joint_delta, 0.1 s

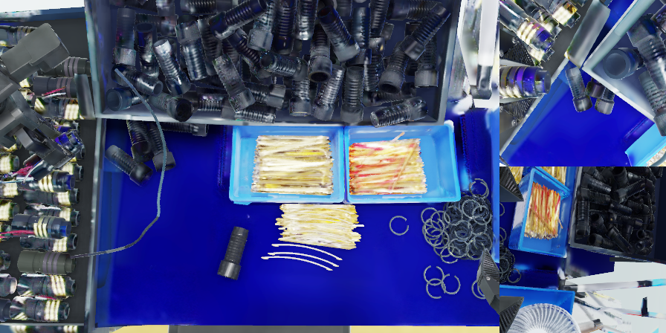R joints 57 -7 -46 -158 -27 42 32, 271 -337 206, 79 21 -57, 24 -97 -2, 103. L joints -76 72 -81 -108 34 73 -62, 371 360 145, -15 -24 -96, -74 -61 27, 37. Camera 209 42 975, 18 1 -98, 7 -100 0

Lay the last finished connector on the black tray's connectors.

L433499430537348363382463
